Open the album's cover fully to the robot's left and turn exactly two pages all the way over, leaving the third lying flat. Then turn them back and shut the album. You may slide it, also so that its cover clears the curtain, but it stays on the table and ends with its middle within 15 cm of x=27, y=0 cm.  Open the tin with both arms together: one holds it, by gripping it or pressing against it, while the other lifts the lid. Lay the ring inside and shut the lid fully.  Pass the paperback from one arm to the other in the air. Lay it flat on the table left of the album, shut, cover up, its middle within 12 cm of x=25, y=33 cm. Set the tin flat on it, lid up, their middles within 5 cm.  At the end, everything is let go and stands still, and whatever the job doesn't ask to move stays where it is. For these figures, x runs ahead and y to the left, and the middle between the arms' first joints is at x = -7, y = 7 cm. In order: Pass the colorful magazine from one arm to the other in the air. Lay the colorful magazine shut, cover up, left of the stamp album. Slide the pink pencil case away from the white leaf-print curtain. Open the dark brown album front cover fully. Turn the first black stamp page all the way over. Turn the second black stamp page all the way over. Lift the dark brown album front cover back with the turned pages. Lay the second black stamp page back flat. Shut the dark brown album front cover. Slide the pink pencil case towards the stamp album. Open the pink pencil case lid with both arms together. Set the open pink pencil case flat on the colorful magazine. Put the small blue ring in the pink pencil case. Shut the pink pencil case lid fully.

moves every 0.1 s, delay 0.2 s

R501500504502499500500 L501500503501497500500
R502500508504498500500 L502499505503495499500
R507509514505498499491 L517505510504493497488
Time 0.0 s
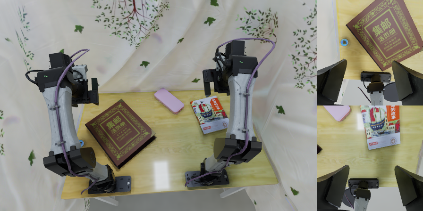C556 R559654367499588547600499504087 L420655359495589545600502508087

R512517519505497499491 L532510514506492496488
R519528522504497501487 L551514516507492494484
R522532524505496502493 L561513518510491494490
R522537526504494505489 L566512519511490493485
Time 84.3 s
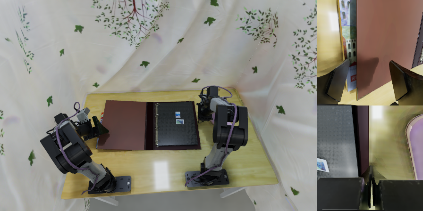C556 R552728374483593533598518500000 L418720356543571556585447502077

R486500500 L506435498498497496478
R483501500 L509420503501496496486
R485501499 L527422506502495492479
R489501499499502499500 L544432507501494488487
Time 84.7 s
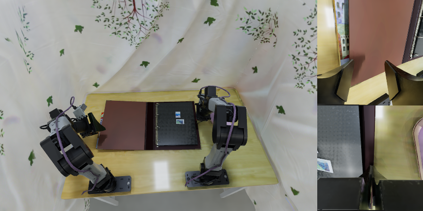C556 R549728374483593532598518500000 L417708357544571555584445504055

R490498497 L566451508500495484479
R489495495498501502500 L575461511500494483486
R486487494497501504500 L582472511501494483479
R484480492496501506500 L584481512502493483487
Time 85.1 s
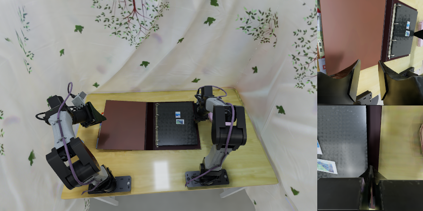C556 R547727374486594532599515498000 L430688360548566558579439503029

R480471494496501508500 L581488512502493484479
R476464494496500510500 L576490514503493486486
R472461494496500511500 L561493512504494489500
R469460494496500513500 L549495509504495492500
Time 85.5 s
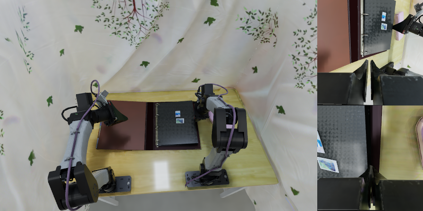C556 R547722374486593533599516497000 L461684357562559552568427502002

R463460495497500514500 L525493512506493495500
R459459497498501516500 L509490514507492497500
R451457500500501517500 L499489515508492499500
R445455503501501517500 L498491512508493500500
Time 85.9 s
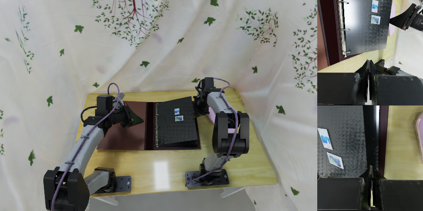C556 R544711374484593533598519495000 L477685355567556548562422503000

R440457504502501517500 L498492510508494500500
R443458505503503515500 L498492509508495500500
R444460506504504516500 L499493508507496500500
R443459509506505517500 L500494507505498500500
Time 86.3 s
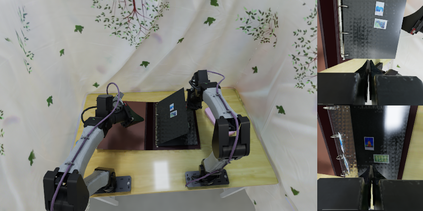C556 R529698377473588538595531497000 L477684357566555552562421505000

R441459512508506521500 L500497505503499501500
R439459516510507524500 L500499502
R437461519511507526500
R435464519512507527500
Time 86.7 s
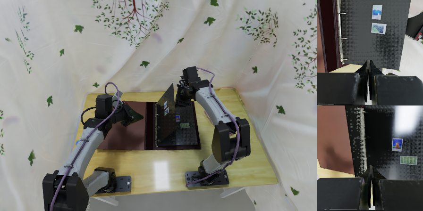C556 R515690378464583542591541496000 L476683359564552556562421503000

R436476515510507526500
R438485511508506524500
R449494507505505519500
R459497507505504515500
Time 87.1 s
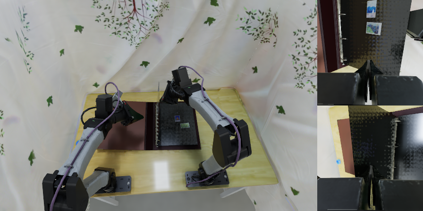C556 R495683381449569552579562496000 L476683359564552557562421503000

R475498509504504510500
R486499511503504506500
R492499512503504504500
R494501511503503502500
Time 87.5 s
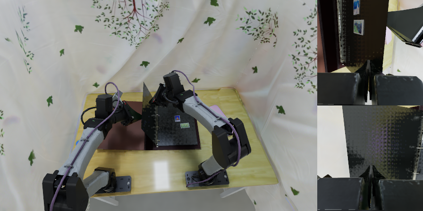C556 R484682379441560554570571497000 L476683359564552557562421503000

R495503510502502501500
R496504508
R496505507
R497505505
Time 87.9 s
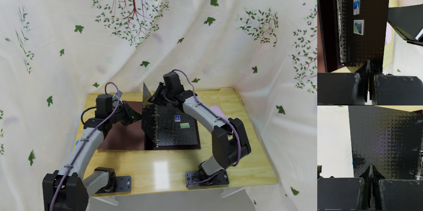C556 R483681381440558556568573497000 L476683359564552557562421503000

R498503502
hold
hold
hold
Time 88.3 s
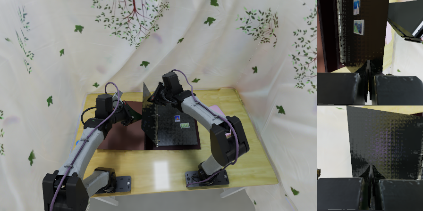C556 R482682383441558557568573497000 L476683359564552557562421503000

hold
L500501497500502500500
L499502494500503501500
R502503496499498500500 L490507492501504502500
R505505492499496499500 L481512490501505504500
R523510487497495496500 L468519492501504505500
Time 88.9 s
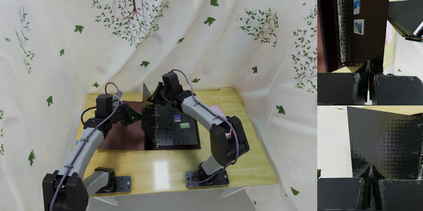C556 R482682383441557557568573497000 L476683359564552556563422501000

R541511484497493493500 L460527492501503506500
R564509482495492488500 L458535492500503507500
R577504479495490485500 L459540493500504507500
R582500478495488482500 L463546495499504507500
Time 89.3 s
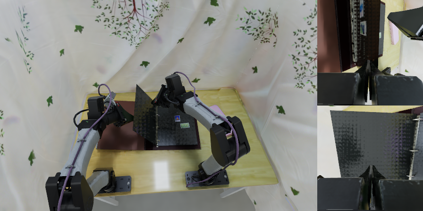C556 R489687381444563554572569495000 L465687359560554559567426499000

R582498477495487480500 L465549496499504507500
R580496482496487479500 L470551496499503506500
R580497485497487479500 L473549498501503506500
R576510488496488478500 L480546498502503505500
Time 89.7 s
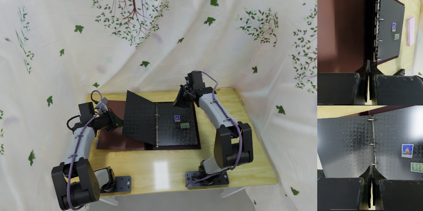C556 R517690380456575549584554492000 L452700359555560559573432501000

R574524491495490477500 L485543499502503504500
R561545493493491478500 L489537497501503503500
R551556495494493478500 L490532496501503501500
R533567492493493482500 L486523495501503500500
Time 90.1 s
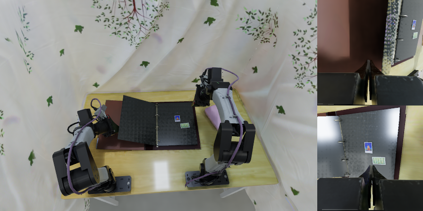C556 R541694380470584546593536495000 L445714357552564556577436502000

R522572493494494486500 L482516494500502499500
R514561495496496491500 L479508496
R508549497498497495500 L478502498
R505532498500498497500 L482498501501501497500
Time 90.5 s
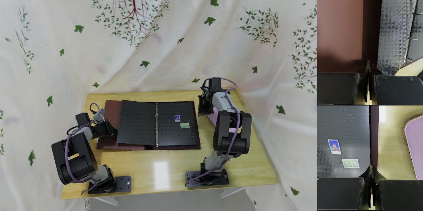C556 R550715376482592536598521497000 L439722356550566556579438502000

R504522498500498498500 L487498499500501496500
R503512498 L496499496498501495500
R503506498 L501500496498501495500
R502503496 L504500496498501495500
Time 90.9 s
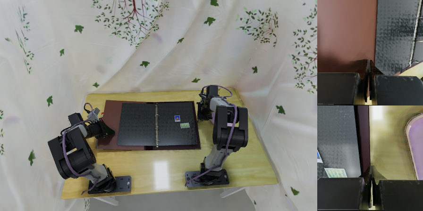C556 R551726375484593534598518497000 L432721358548565558580440501000

R502503494497498500500 L504500495497500494500
R502503493497498500500 L504500495497500494500
R502503492497498500500 L504500496497500494500
R501503493497498500500 L503500497498500495500
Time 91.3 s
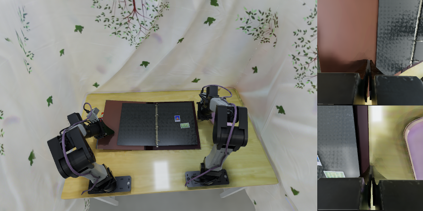C556 R552727376484592536598517498000 L432721358549565558580440500000

R500502493497499500500 L502500498499500497500
R500502493497500500500
R500502494497500501500
R500501495
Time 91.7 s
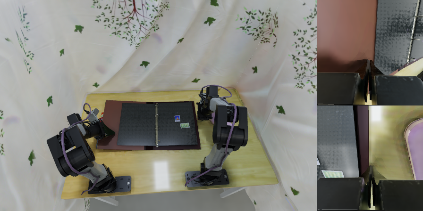C556 R552727375484592535599517500000 L433721357551565556578437501000

R500501497
hold
hold
hold
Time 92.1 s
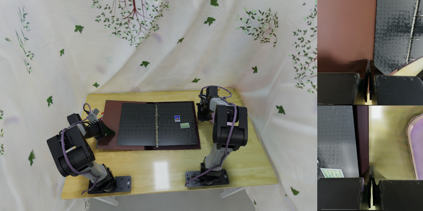C556 R552728374484593533599517500000 L433721357552564556577436501000

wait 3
R498499501 L503499495497500498500
R498499502501501500500 L506497490495500497500
R494499502 L506479489494500496500
R490499502 L505461490494499495500
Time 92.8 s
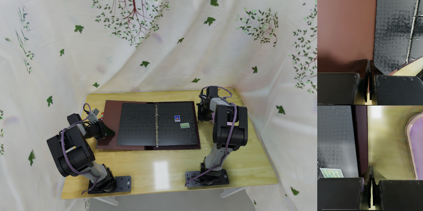C556 R552728374484593532599517499000 L433721357552565556577436502000

R486500502 L503437498498498496500
R482500502 L505423502500497496500
R483501501500502500500 L519423504500495493500
R486500501 L533429505499494490500
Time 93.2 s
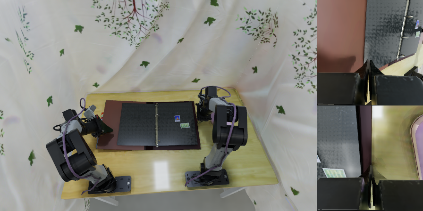C556 R550728374483593532598518499000 L432709357553565555576435504000

R490499500 L555446505499494488500
R492497499500502499500 L568456508500494487500
R490492497499501500500 L577470507500495487500
R489486496499501501500 L577483509500494488500
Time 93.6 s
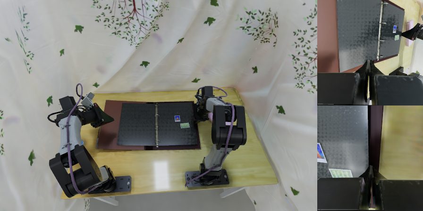C556 R547728373483594531598518499000 L442688360555560558572431502000

R486476496499501504500 L567495507500494490500
R483467496499501506500 L555497508501493492500
R479457498500501508500 L533496510503493495500
R475451499501501510500 L519494510505493497500
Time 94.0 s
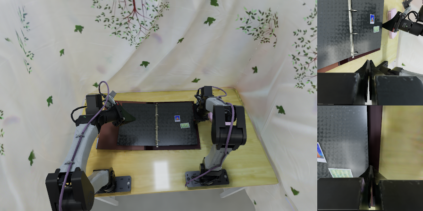C556 R547727373485594530599517498000 L470684356566556551564423501000

R470449500502501512500 L506494511506493499500
R466449501502501513500 L501496509506494500500
R459448503503501514500 L500495508506495500500
R454447504504502515500 L500495507506495500500
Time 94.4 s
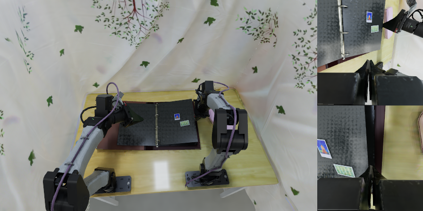C556 R545717373484594529598518495000 L477684356567555551562421504000

R446445506506502517500 L500496506506496500500
R442445507507502517500 L500496506506496501500
R438446508508502517500 L499495506505497501500
R441447509509504516500 L499495506504498500500
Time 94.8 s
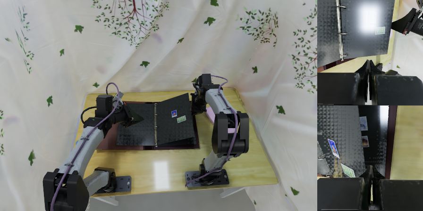C556 R537705375478592532597525495000 L477684357566554553562421504000

R443448510510506517500 L499498504503499500500
R444447513512507518500 L500499502
R442447516515507521500
R440446521517508524500
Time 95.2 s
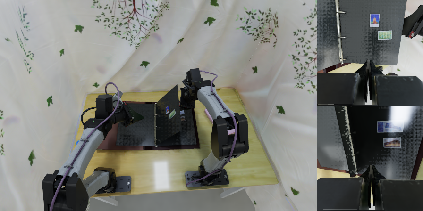C556 R520696376467588535593537495000 L477683358564552556562421502000

R438448521518508527500
R437452520517508528500
R438463515515507526500
R440470511513507525500
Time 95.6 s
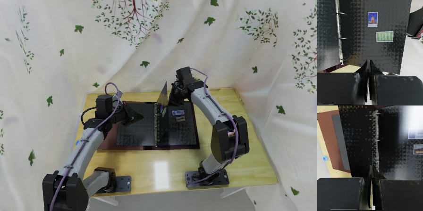C556 R503688380455577545585553494000 L476683359564552557562421502000

R450477508511505521500
R460481507510505517500
R475479510509505512500
R485479512509505509500
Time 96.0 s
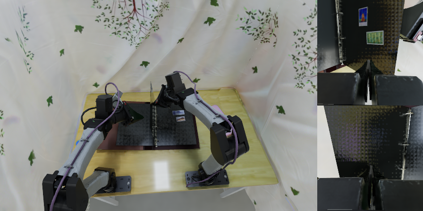C556 R487687379444567549574567494000 L476683359564552557562421502000

R492480512508504506500
R494483511508504505500
R495485509507503504500
R495485509507503504500
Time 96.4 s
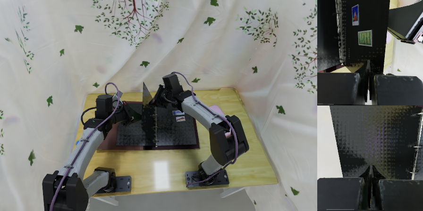C556 R483686380441563551570571494000 L476683359564552557562421502000

R496486507507502503500
R497488505505502502500
R498491503504501502500
R499493501
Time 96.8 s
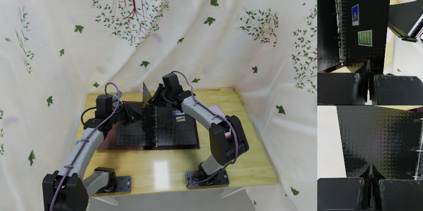C556 R483684382441560555569572495000 L476683359564552557562421502000

R500494500
R501495499
R500497499
hold
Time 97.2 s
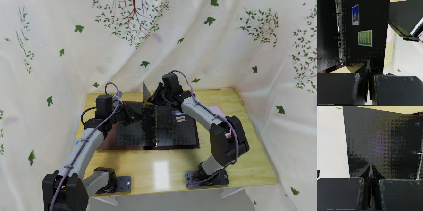C556 R482683382441557557568573497000 L476683359564552557562421502000

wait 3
L499501497500502501500
L498502494500503501500
L487507493501504503500
L476512492502504505500
